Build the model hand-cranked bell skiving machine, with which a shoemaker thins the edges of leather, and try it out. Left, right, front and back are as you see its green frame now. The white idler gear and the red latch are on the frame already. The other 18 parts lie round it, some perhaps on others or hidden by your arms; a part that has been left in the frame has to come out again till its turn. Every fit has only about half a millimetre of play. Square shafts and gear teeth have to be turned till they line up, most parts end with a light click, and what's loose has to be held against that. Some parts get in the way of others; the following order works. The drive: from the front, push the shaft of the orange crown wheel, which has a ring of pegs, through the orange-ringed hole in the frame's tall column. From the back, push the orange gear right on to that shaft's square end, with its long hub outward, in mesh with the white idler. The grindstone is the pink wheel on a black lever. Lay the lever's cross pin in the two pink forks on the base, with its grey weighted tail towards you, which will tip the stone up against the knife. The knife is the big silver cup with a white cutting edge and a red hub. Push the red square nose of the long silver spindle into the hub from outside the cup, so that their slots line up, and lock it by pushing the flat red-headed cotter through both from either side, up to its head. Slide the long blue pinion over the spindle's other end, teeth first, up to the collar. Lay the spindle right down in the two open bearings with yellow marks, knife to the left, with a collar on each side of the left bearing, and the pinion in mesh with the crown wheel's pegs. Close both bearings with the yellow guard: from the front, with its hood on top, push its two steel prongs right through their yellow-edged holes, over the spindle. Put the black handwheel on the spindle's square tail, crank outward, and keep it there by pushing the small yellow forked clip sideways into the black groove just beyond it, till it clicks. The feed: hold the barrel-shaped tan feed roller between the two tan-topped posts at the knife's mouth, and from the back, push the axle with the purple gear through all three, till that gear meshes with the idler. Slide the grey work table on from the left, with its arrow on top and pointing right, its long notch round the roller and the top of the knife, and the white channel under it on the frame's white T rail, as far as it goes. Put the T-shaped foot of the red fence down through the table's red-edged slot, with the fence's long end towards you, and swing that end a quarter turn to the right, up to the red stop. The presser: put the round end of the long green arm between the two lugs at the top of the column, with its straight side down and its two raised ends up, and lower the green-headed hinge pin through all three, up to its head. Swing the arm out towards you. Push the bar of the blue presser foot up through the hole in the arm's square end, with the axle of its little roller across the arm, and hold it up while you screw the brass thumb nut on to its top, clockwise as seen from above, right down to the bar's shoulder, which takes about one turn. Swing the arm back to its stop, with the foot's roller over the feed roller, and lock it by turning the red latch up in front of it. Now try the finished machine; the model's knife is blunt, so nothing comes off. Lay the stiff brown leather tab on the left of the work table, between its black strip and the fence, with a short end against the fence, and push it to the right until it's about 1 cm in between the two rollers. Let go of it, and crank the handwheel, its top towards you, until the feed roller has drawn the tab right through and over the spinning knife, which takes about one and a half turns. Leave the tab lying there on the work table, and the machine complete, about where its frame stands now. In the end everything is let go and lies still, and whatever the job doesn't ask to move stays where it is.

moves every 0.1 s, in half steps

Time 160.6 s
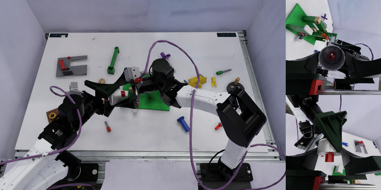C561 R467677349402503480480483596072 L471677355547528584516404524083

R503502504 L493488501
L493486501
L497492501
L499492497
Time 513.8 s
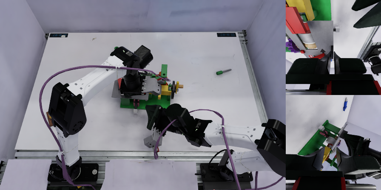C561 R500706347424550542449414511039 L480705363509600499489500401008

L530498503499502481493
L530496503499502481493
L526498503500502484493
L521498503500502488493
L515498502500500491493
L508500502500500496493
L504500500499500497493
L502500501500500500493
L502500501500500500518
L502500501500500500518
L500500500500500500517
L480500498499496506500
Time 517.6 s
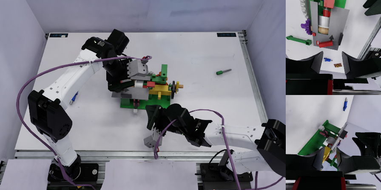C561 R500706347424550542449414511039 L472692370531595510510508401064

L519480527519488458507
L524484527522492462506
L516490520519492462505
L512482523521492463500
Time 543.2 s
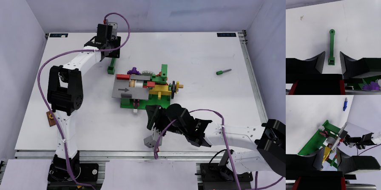C561 R500706347424550542449414511039 L457716435509570571599502486049

L495556513
L496556511
L496554511498506499500
L500548509
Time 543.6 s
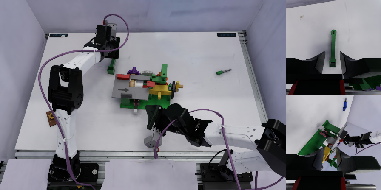C561 R500706347424550542449414511039 L456719436509570571599502485049

L503544506
L504540505
L505540503497504498500
L504542500495504497500
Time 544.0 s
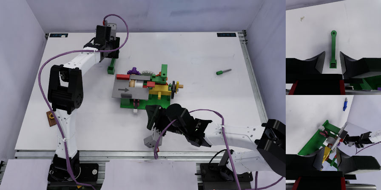C561 R500706347424550542449414511039 L456719437510569572599502485049

L504542500494504499500
L503540499494502499500
L501528498
L501510498
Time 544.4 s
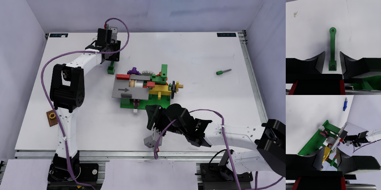C561 R500706347424550542449414511039 L456725436511572569599501483049

L501494503
L500488504
L501490503
L499490502
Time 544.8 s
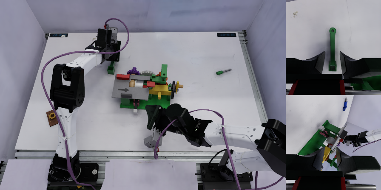C561 R500706347424550542449414511039 L456725436511571569599501483049

L499490502
L499490502
L500490500
L500492500
L500492500
L500492500
L500492500
L500492500
L500492500
L500492500
L499492502
L500492500
L501492510503500499500
L502494517505500498500
L503494520505500498500
L504492521506502497500
L504492521506500497500
L504496518505500498500
L505498516
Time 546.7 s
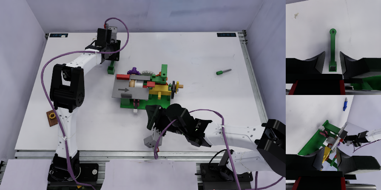C561 R500706347424550542449414511039 L456725437511571570599501483049

L505498516
L505502516
L504508514
L502530508497502501500
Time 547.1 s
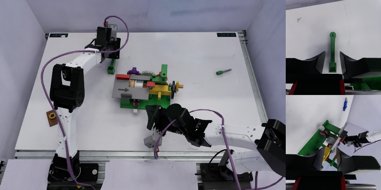C561 R500706347424550542449414511039 L457722439512568572599501483049

L501550503493502501500
L500558500492502502500
L500562500492500502500
L502558501493500501500
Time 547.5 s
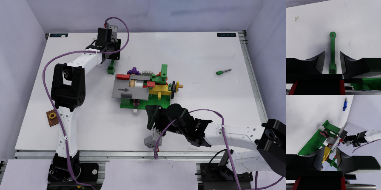C561 R500706347424550542449414511039 L457725440511569572599501483049

L501554503493502501500
L502548505
L502548505
L501546507
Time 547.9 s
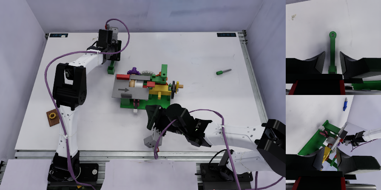C561 R500706347424550542449414511039 L457729440511570571599501484049

L503540504
L501536503
L502532501
L502528501
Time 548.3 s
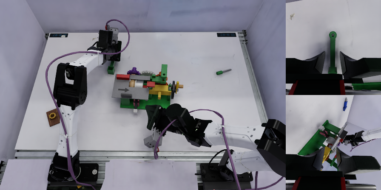C561 R500706347424550542449414511039 L457730441511570571599501484049

L502528501
L503530499
L501530498
L500522496497500501460
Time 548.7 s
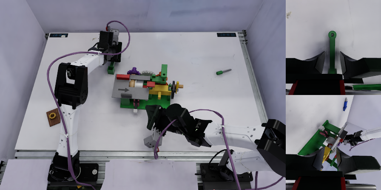C561 R500706347424550542449414511039 L457733441512571570599500483044

L499508497499500502460
L500498500502500501462
L498496499502500501485
L498496499502500501485
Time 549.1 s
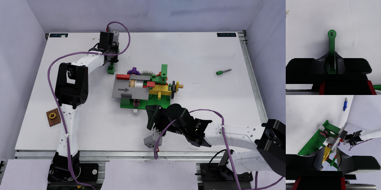C561 R500706347424550542449414511039 L457734441512571570599501483016

L498496499500500500485
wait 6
R500492504498500503500 L499490497
R501484507497500510500 L501480498
R500464509494496522500 L501452498
R495442509490492534500 L502424501
R495418509491488545500 L511382501502500497490
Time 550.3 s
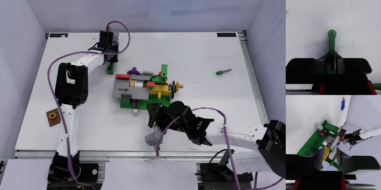C561 R500703349421546540455412513039 L457733440511573568599501483016

R493404501489482551500 L520346505506500494490
R490424494494484540500 L518360505508500493490
R493424487494480540500 L539352492509502484490
R498420483494476540500 L558358475507502474490
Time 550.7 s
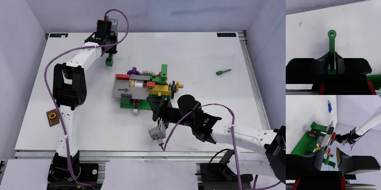C561 R500693350411531534472405513039 L458717442513570570599499483016

R511406481496472544505 L584366456504502461490
R518394476500468546505 L607364448505504450490
R508422470499472534505 L595386457507504458490
R510436462500470528500 L593406453505506459490
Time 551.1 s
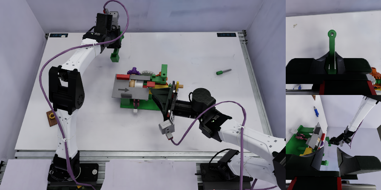C561 R503679350404513526490401510044 L468702437525565571597484482016

R512444458501470523500 L585430451501506462490
R521444463501472523500 L579444453499504461490
R529436457505470524500 L587438448498506458490
R529438448507466520500 L595420445503508454490
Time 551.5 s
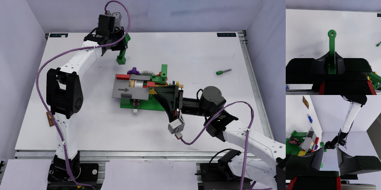C561 R506669346401501515500400506045 L476699430535564568593469482016

R529448448506468517500 L590412450505508455490
R531454441508466511500 L589408444506508453490
R533464438509466508500 L588408442504510452490
R533472441507468504500 L582418440502510455490
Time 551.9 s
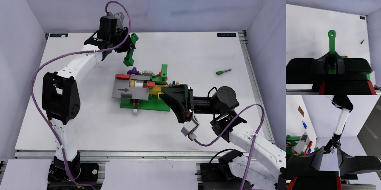C561 R511660340400493502507400499045 L486692423547558567586454480016

R528482447506472501500 L583420434500512454490
R521496454503476499500 L582420431499512453490
R515506465499482497500 L576424430498512455490
R510512478496488495500 L576420426498514455490
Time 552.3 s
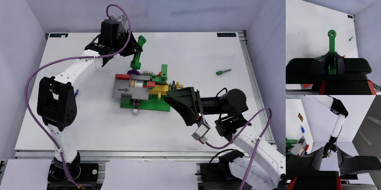C561 R514656334401491490509401494045 L494686414558551563576439478016

R507512488493494496500 L574420422496516454490
R505514496491496495500 L568422424496516459490
R503516502490500497500 L565424417494518458490
R503516504490500497500 L563424412492518457490
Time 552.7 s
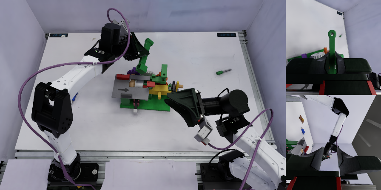C561 R514656332401492487509401493045 L502680404569543558565427478016

R502516505490502497500 L558430413491518458490
R502516505490502497500 L555430407490520460490
R502514505492502498500 L553430406490522460490
R501514503492500498500 L547434407489522462490
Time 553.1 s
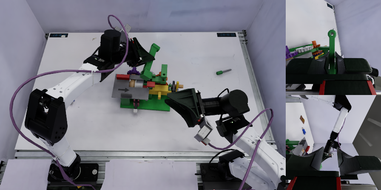C561 R515657333401492488508400495045 L507675392578536551552417479016

R501510503494500499500 L544436401487524463490
R499504502 L542436397487524463490
L536442399486524464490
L532442394485526466490
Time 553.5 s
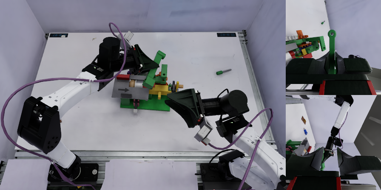C561 R515658333401493488508400498045 L511671379587528541538409482016

L527442394485528466490
L524446396484526468490
L519452392483528470490
L517454397483528472490
